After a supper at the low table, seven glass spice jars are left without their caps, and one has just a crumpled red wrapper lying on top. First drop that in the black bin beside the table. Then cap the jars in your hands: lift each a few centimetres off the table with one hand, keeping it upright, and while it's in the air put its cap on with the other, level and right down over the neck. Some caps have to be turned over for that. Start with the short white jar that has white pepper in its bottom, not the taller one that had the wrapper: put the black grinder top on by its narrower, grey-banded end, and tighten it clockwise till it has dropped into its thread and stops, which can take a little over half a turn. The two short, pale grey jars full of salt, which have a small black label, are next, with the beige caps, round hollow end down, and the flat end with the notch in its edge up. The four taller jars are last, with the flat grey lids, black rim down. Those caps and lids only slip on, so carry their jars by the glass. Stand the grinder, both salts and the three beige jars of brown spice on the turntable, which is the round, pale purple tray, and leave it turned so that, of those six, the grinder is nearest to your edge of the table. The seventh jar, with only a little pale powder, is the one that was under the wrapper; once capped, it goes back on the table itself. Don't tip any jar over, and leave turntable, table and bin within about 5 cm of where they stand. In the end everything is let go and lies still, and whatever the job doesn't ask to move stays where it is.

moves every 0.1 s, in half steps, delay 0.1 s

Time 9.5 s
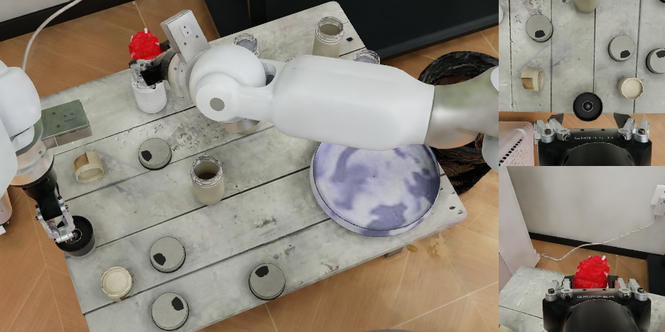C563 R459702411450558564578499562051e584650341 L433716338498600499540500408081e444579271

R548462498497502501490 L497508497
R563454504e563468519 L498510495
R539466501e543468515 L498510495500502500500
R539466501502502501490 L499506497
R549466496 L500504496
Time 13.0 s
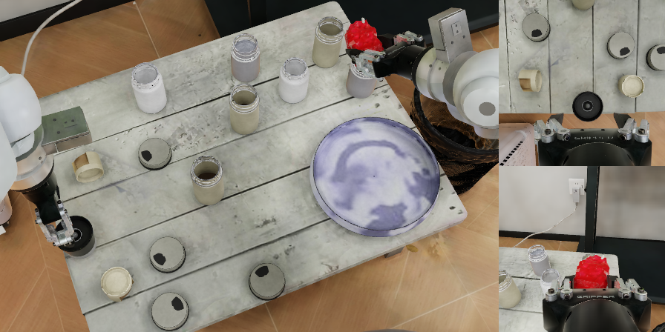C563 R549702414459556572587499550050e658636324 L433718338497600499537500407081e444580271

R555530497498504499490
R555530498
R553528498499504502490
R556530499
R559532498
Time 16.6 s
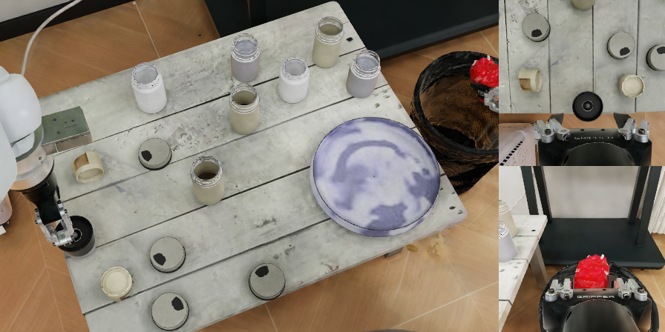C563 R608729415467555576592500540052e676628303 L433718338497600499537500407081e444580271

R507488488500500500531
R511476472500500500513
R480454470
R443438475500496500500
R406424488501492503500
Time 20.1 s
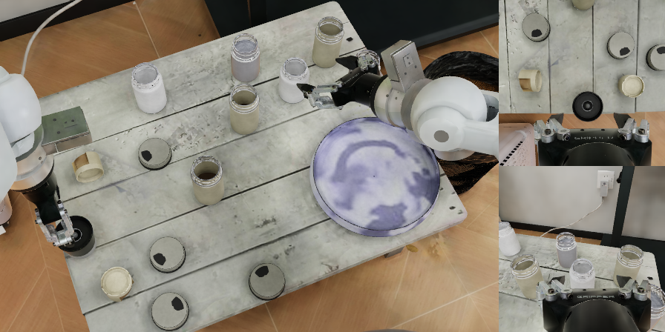C563 R530715409449555566579500561084e648651326 L433718338497600499537500407081e444580271

R486504498
R490502498
R496502498
hold
hold
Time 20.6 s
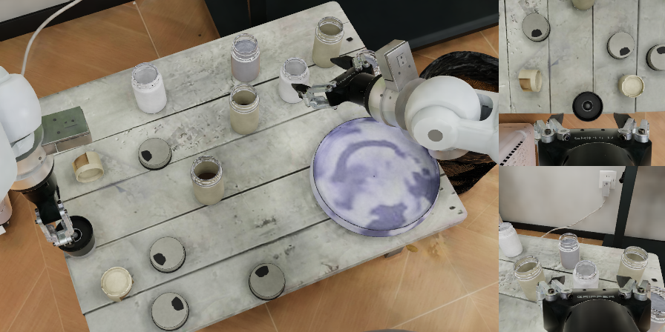C563 R528715409449555566579500561084e647652327 L433718338497600499537500407081e443580271

R495510502500498500489 L500512500
R490520504500498500489 L500524500
R484534508499498502491 L503538499
R479540509 L504542500
R489530506 L504528500
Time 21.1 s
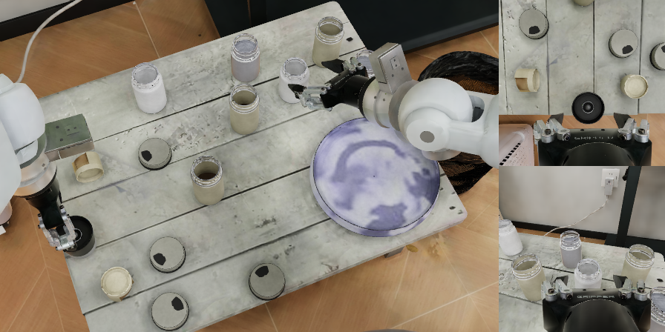C563 R525719410448555566578500562073e645654328 L433723338497600499538500407081e443583273

R488524508 L504524502
R488522513 L502524505
R491518507 L502520501
R493514508 L502516501
R492514510 L502514505
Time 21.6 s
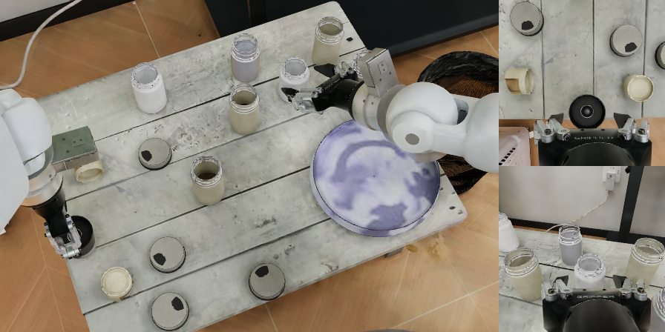C563 R523725413448555565578500562073e640656329 L433729337497600499538500407081e443587275

R493512508 L504516502
R495510507 L504514502
R493510508 L503514503
R493508506 L503510503
R494508504 L503510503e494514500
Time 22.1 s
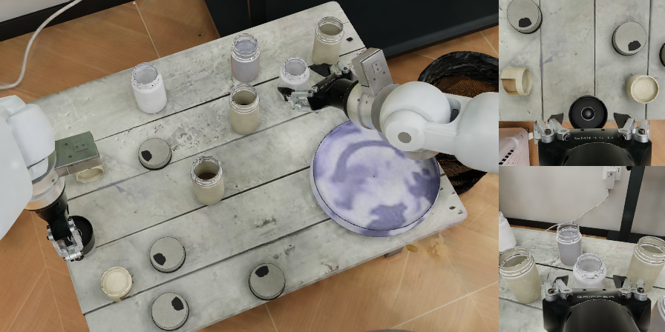C563 R522727415448555565578500562073e638658330 L433732337497600499538500407081e442589276

R493506506 L503510503e492514499
R494504504 L502508501
hold
hold
hold
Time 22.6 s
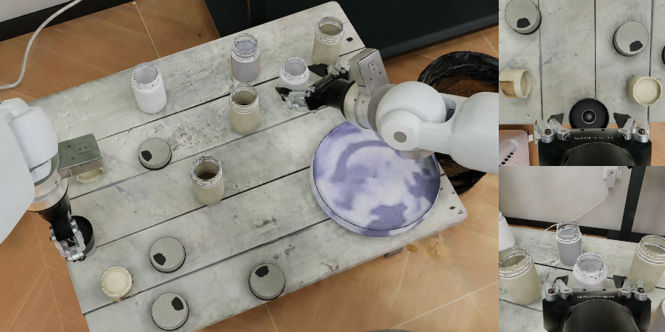C563 R521729415448555565578500562073e637658330 L433734338498600499537500407081e441591276

hold
R500500500500498500460 L500500500500500500460
R500500500500498500460 L500500500500500500460
R502500501501500498460 L500500500500500500460
R502500501501500498460 L500498500500500500460
R502486501500500500460 L500486500500500500460
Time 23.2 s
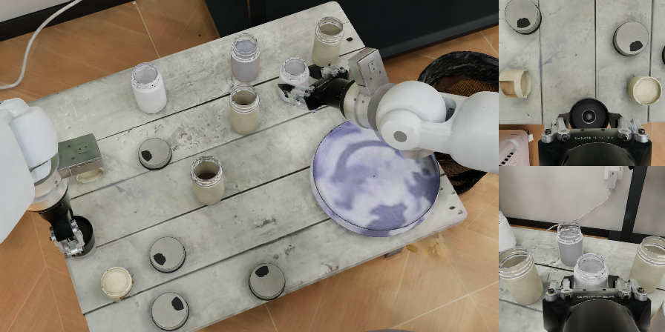C563 R520728415448555565578500563053e637658330 L433734338498600499537500407061e441590275

R501472498500500500460 L500474500500500500460
R496444483502496501490 L502452484
R489420469501490503490 L505436465
R482410443501484503490 L511430442
R481408425504480502490 L515430426
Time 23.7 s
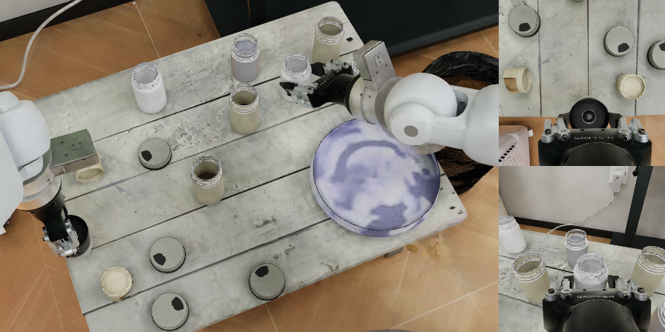C563 R520717409445556561574500567053e642653329 L434722332497600499538500407061e440581267

R474416414501478503490 L519432417e477440413
R474420414501478503490 L519432417e477446407
R476440436501482503490 L522440429
R479460455501488503490 L519446438
R487474469502492501490 L514456445
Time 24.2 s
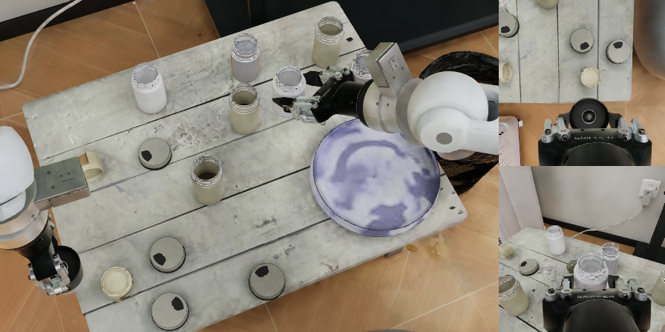C563 R515704392436556552563500577053e649647328 L437708315497600499537500407061e437568249

R485478468502492501490 L512456444
R482478469502492501490 L513454442
R482482469502492501490 L511456446
R476484462502492501490 L506474468e498490458
R471488454500490500490e494488510 L503492488e496500483
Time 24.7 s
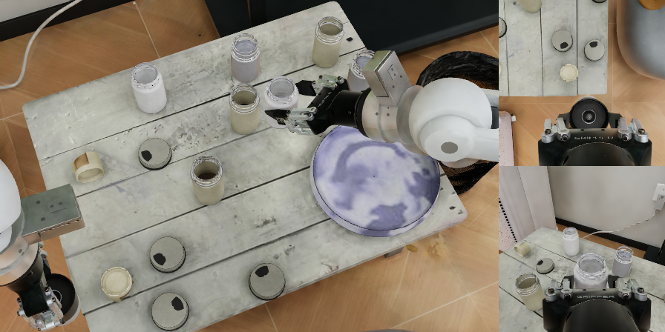C563 R512700384432555549558500581053e649646328 L440698302497600499537500407061e437561235

R465492447500488500490e488488513
R465492449502488501490
R465494449501490503490
R465494449499490502490
R465496447500488500490
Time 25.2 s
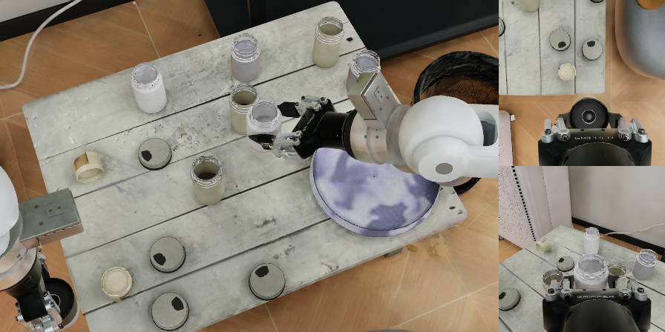C563 R504699372428555543551500586053e646645330 L440697301497600499537500407061e437561233

R465496447500488500490
R465494449502490501490e479494515
R465494449502490501490e478490517
R463496446500488500490
R465496449499488502490
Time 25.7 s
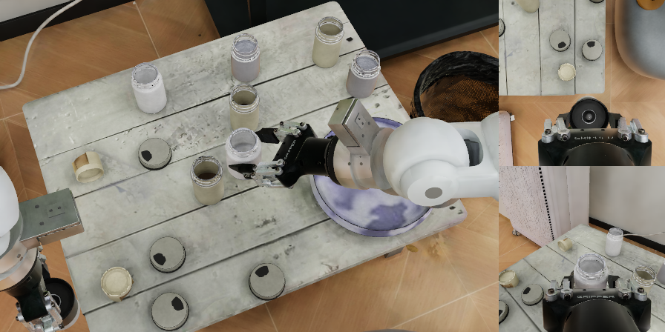C563 R496699359425556535542500591053e641646333 L440697301498600499537500407061e437561233

R464498451499490502490
R465500449502490501490
R463502448500490500490
R463506448500490500490e465496518 Le508494507
R461506452500490500490e462494519 Le508494507
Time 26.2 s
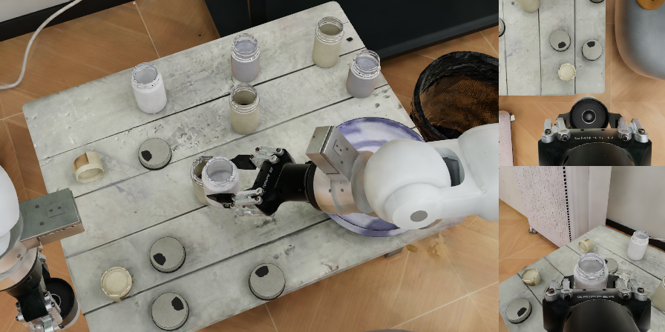C563 R488700348422555530536500593053e635648335 L440697302498600499537500407061e437561233

R463508453500490500490
R462508456499492502490
R461512458501492503490
R461514458502492501490
R461516458500494500490e454504514
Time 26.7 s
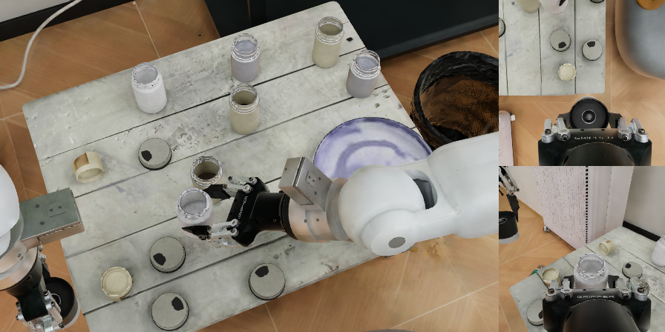C563 R478703336420555524528500596053e625650339 L440697302497600499537500407061e438560234

R461516458500494500490e452502513
R461516458500492500490
R460514460500492500490
R460514460500494500490
R460516460500494500490
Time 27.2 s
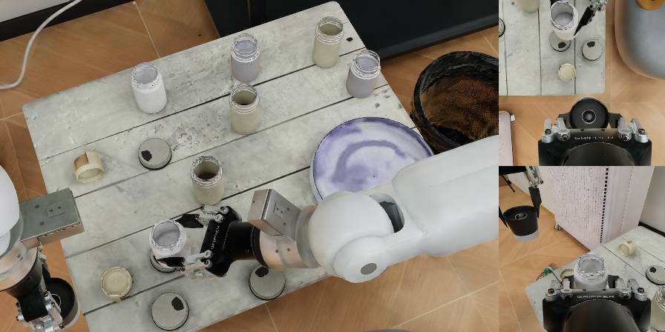C563 R469707326419555519523500597053e614652340 L440697302498600499537500407061e438560234

R461516458500492500490
R460516460499492502490
R461516458499492502490
R461518458500494500490e451506499
R463516459500494500490e451504499
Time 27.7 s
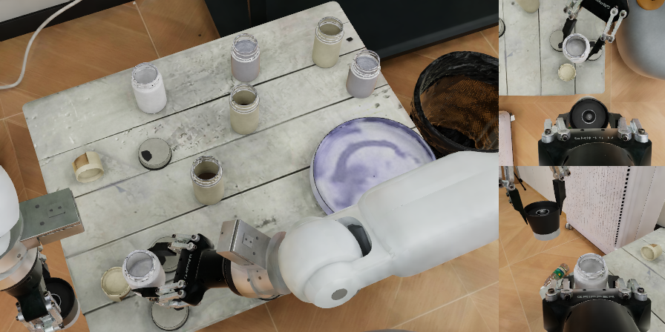C563 R461712317418555514517500598053e605656340 L440697302498600499537500407061e438560234

R476506475
R479504483502496501490
R477506482
R482506482
R485504483499498502490
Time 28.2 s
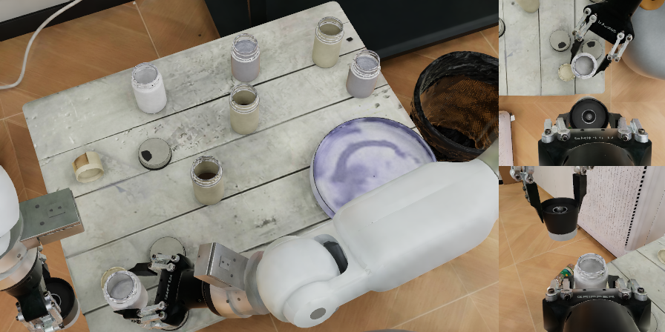C563 R455714311418556512514499599053e597657340 L440697302498600499537500407061e438560234

R486504488499496502490
R486502486
R487502488
R487502488
R490502492
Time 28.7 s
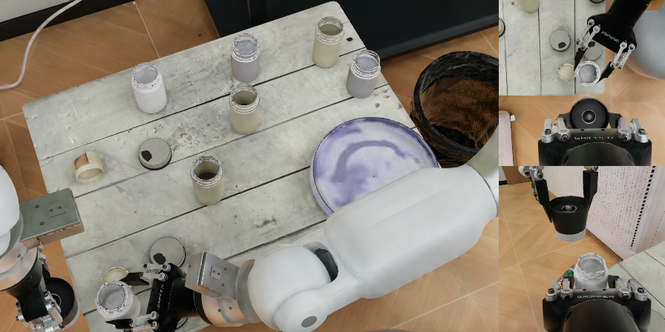C563 R452716308417555510512500599053e594658339 L440697302498600499537500407061e438560234

R490500492500498500490e487494501
R489500491e486494503
R491498494
R495498496
R498496499
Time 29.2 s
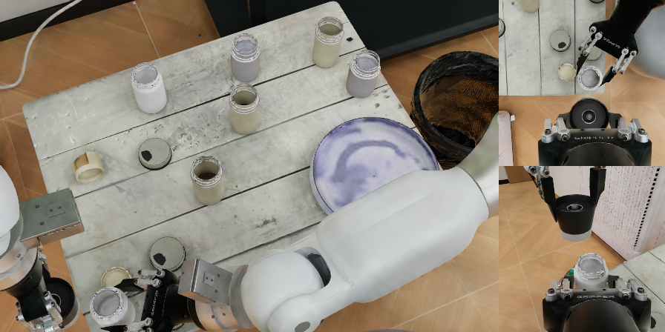C563 R451716306417556509511500599053e592658339 L440697302498600499537500407061e438560234

R498496499
R498496499
R498496499
R498496499
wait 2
L519502506500500500508
L537506511
L547510512
L547510511
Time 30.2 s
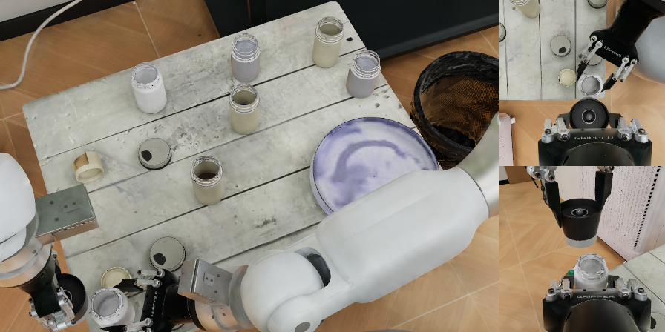C563 R450716306417555509511500599053e591658339 L446698304497600500538501407061e439560237

L547510512
L543510511
L530508506499500502500e524486527
L513512501e523488524
L499520497
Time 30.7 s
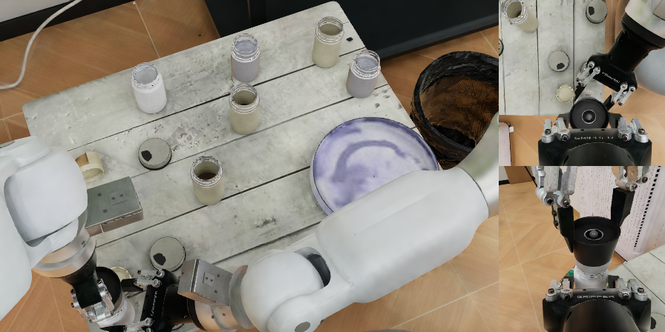C563 R450716306417555509511500599053e591658339 L454700306497600500538501407061e442559243

L497522497
L499518497
L500514500500506500500e511496515
L500512500500512500500e516494515
L499510497500534500500
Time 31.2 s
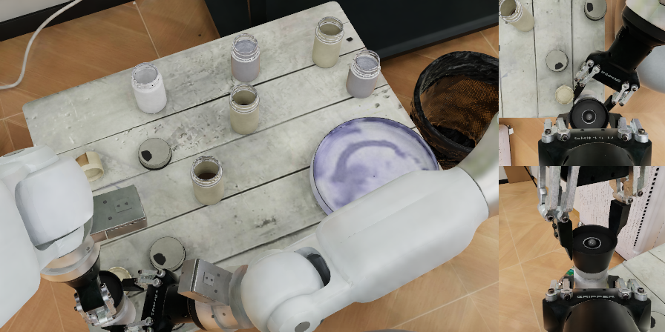C563 R451717307418556510512500599053e591658339 L454703306497600500535501406061e443559246

R497496497 L499506497500554500500
R497496497 L500506496500560500500
R497494497 L500506496499560502500
R497494497 L500506496497560501500
R497496497 L502504496497562501500e491508496
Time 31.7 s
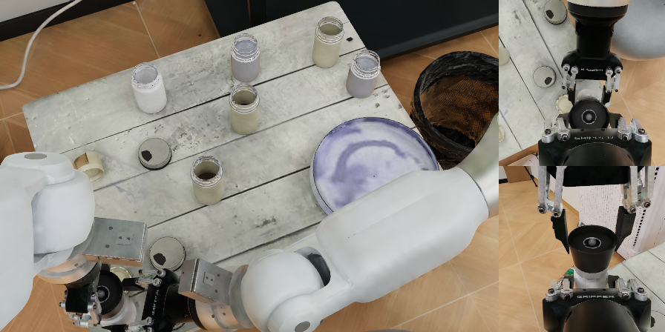C563 R451717307418556510511500599053e592658339 L454704306496600502486501401061e445558247

L501504498500560500500e486510492
L504504502501560498500
R502504501 L504504502501560498500
R502504501 L504504502500558500500
L504504500500558500500
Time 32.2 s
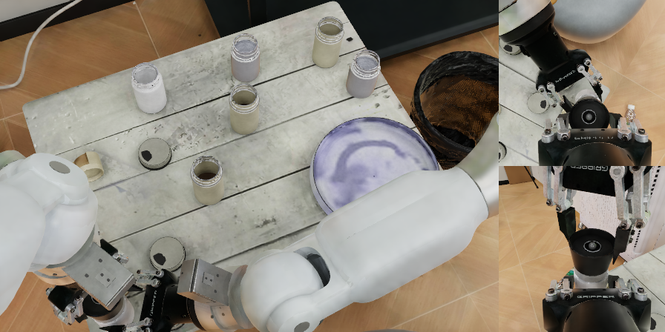C563 R450716306417555510511500599053e591658339 L453705306497600503431500428061e443559246

L504504500500560500500e474520485
L504504500499560497500e467526480
L504504502499560497500
L504504502501560498500
L506504502501558498500
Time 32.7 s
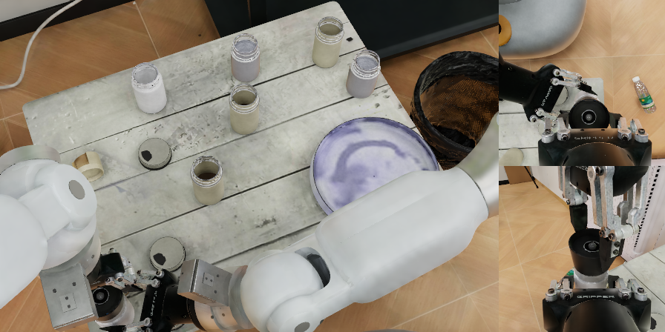C563 R450716306417555510511500599053e591658339 L454705305498600503404499472061e439562243

L506504502501532498500e497502501
L506506502501508498500e519486516
L503506503500488500500
L501506503500476500500
R497496501 L501506503502498501500
